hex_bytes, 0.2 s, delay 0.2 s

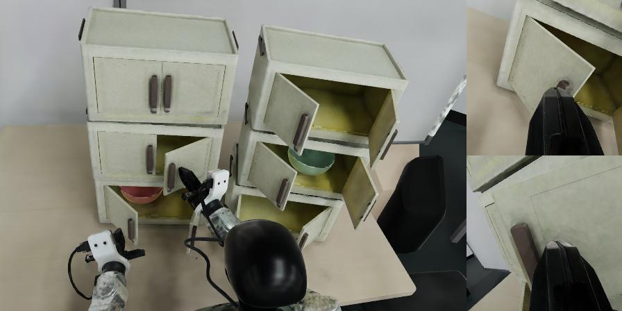R -23 636 661, -65 -23 73, 67 30 68, 0. L -154 777 582, -13 9 99, 91 -38 15, 0. Camera 929, 10 65 75, 99 -15 0

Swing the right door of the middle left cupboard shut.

7E98618857A379B7D9FFF7E882190F7FA7F380EFFF
